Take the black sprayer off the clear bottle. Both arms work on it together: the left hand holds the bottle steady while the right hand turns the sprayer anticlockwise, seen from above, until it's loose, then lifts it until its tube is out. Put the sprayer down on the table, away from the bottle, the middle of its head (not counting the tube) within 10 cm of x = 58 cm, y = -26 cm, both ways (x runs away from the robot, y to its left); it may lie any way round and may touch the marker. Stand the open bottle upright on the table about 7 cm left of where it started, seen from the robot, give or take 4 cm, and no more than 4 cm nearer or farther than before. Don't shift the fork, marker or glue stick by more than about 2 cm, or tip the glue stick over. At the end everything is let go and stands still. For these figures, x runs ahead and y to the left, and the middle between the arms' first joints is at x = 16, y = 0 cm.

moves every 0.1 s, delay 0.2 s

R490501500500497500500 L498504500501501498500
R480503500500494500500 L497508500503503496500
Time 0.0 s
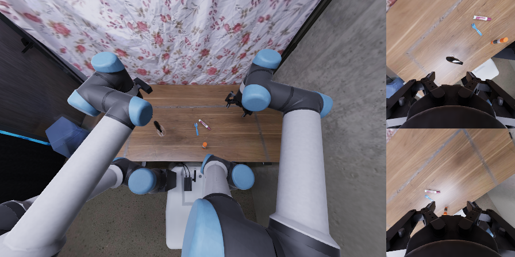C566 R560635334499600498578499438085 L437634331501600500577499436085

R457506499500487500500 L493518499506506491500
R441509499500482500500 L490525498508508487500
R427512498500478500500 L486533497509510483500
R426513498500478500500 L486535496510510482500
R425513498500477500500 L485536496511511482500
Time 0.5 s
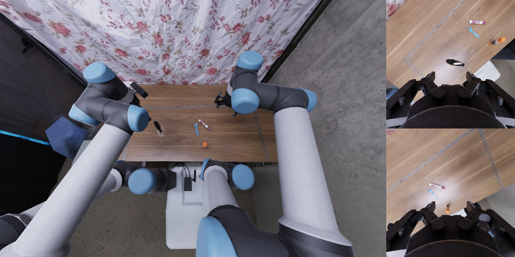C566 R543636334500600499588500452085 L434640331514599508572495430085

R425513498499477500500 L485536496511511482500
R424512498499477500500 L485536496511511482500
R425512498500478500500 L486537496510511482500
R425511498500477500500 L488537496511511482500
R425511498500477500500 L489537497510511482500
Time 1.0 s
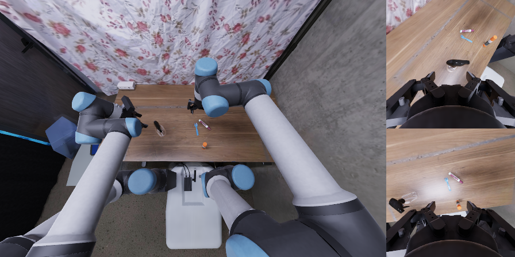C566 R509642334500600499599500487085 L428655330544588520556491418085

R424511498500477500500 L494536497511511481500
R424511498500477500500 L497536498510511481500
R425512499500477500500 L501536498511511481500
R425512499500477500500 L502536499511511482500
R428512499500478500500 L502533499510511483500
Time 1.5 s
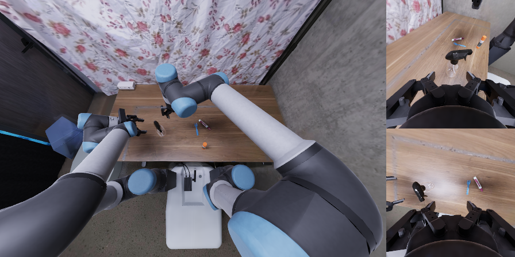C566 R475646333500600500597500523085 L424671329571567523538492408085

R429511498500478500500 L502530499509510484500
R446509498500483500500 L501522499507507488500
R461507498500488500500 L501516499505505491500
R483504499500495499500 L501508499502502496500
R492503499 L501504499
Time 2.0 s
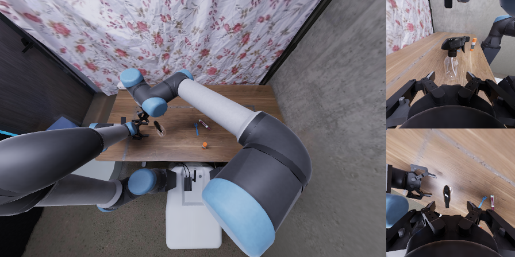C566 R445650333500600500585500552085 L425684329587545520522499403085

R500502498
R500502498
R500502498
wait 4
R500508499500500500495 L506503501
R500514499500500500495 L512505502
R500527499500499500485 L524511504
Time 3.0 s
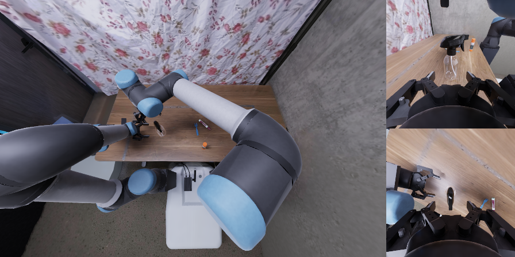C566 R442651333500600500584500555085 L425686329589542519521500402085

R500535498500499500490 L532515505
R500539498500499500482 L536517505
R500537498500499500492 L535516505
R500529499500500500489 L528513504
R500524499 L523511504
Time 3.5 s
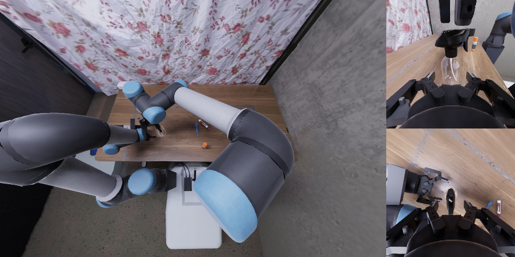C566 R442664332500600500583500556066 L437691331588542519521500402085

R500515500 L515507502
R500512500 L511505501
R500506500 L505502500
R500503500 L502501501
hold
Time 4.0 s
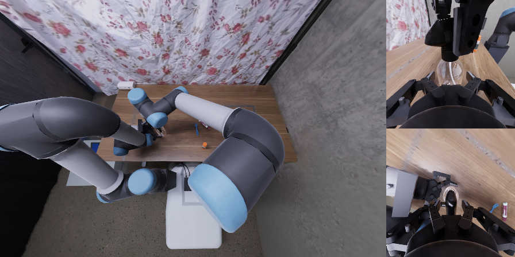C566 R442673332501600500583499555059 L445695333589542519521500402085

hold
R500500501500499500487 L500501500500500500483
R500500502500499500487 L500501500500500500483
R500500502500500500460 L500500500500500500460
R500500502500501500470 L500500500500500500475
